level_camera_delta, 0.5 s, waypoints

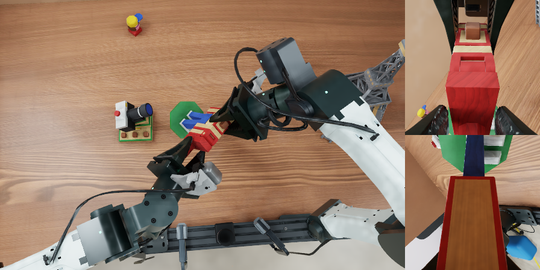R 28 618 222, -77 64 -8, 58 65 -49, 31. L -24 626 172, 45 27 85, 57 64 -51, 31. Camera 883, -1 95 31, 100 1 0

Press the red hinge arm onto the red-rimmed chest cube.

R499501500499500500484 L500500500500500500537
